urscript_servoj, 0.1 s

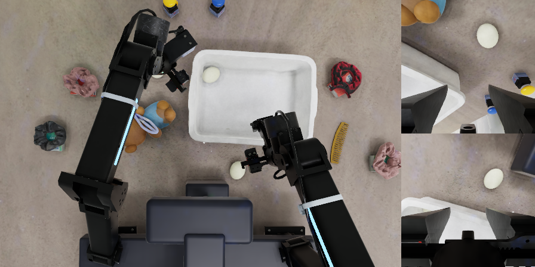R joints 14 94 67 -66 -2 -1, 264 -177 142, -4 0 -100, -26 97 1, 63. L joints -17 137 127 -62 9 37, 509 85 143, 24 -23 -94, 79 61 5, 65. Camera 304 16 853, 2 -1 -100, 1 -100 2
servoj([0.2496, 1.6446, 1.1751, -1.1435, -0.0274, -0.0126]) # right
rq_move(63) # right
servoj([-0.2908, 2.3978, 2.2092, -1.0889, 0.1620, 0.6419]) # left
rq_move(57) # left

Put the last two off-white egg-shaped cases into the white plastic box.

servoj([0.3620, 1.4674, 0.9088, -0.8971, -0.0226, 0.4560]) # right
servoj([-0.2255, 2.4455, 2.2119, -1.1001, 0.1871, 0.5669]) # left
rq_move(53) # left
